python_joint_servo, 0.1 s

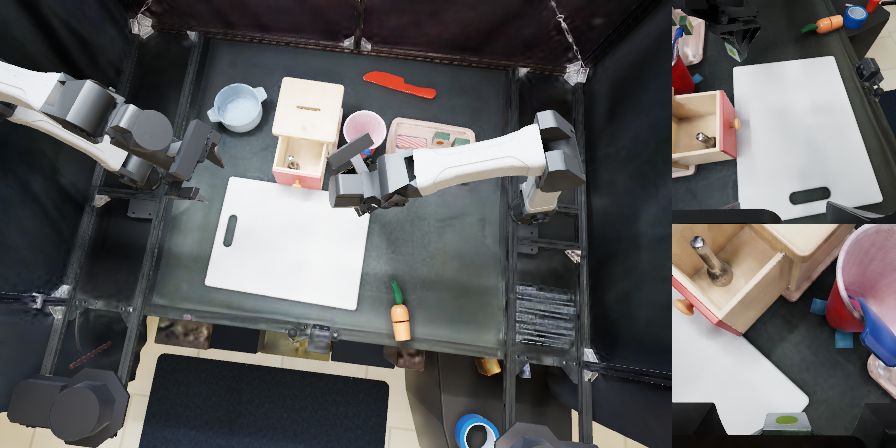R joints 10 110 90 -57 25 58, -29 -71 94, 38 26 -89, 62 -78 4, 33. L joints -16 52 58 -52 -2 -2, -57 238 210, -15 -68 -72, -98 21 0, 74. Camera -294 -23 954, 23 1 -97, 9 -100 1
right.servo_j([0.180, 1.925, 1.562, -0.995, 0.432, 1.013])
right.gripper.move(0.033)
left.servo_j([-0.277, 0.901, 1.014, -0.912, -0.037, -0.040])
left.gripper.move(0.074)

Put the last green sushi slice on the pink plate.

right.servo_j([0.149, 1.802, 1.458, -1.054, 0.477, 1.162])
right.gripper.move(0.000)
